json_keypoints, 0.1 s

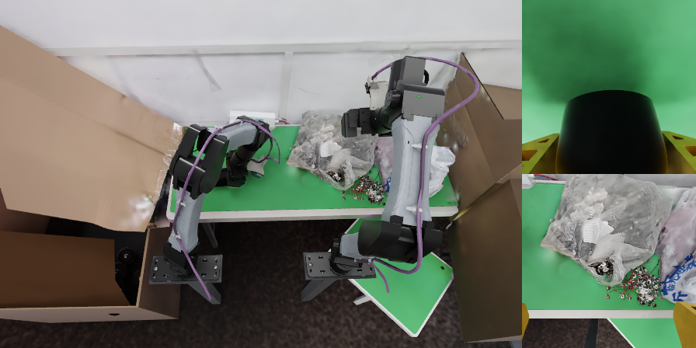R 276 -274 327, 50 -2 -86, 2 -100 3, 93. L 308 104 38, -4 39 -92, -99 -11 0, 57. Camera -194 20 899, 51 -2 -86, -3 -100 1
{"right": {"points": [216.0, -272.1, 431.2, 275.3, -217.4, 325.8, 277.2, -330.4, 328.9]}, "left": {"points": [312.8, 57.7, 148.8, 269.7, 99.8, 38.0, 346.5, 108.4, 38.4]}}

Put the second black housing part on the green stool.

{"right": {"points": [204.0, -269.0, 417.5, 258.1, -200.3, 317.7, 276.3, -311.8, 314.9]}, "left": {"points": [299.9, 64.5, 224.4, 261.2, 89.6, 108.7, 327.3, 96.7, 107.3]}}
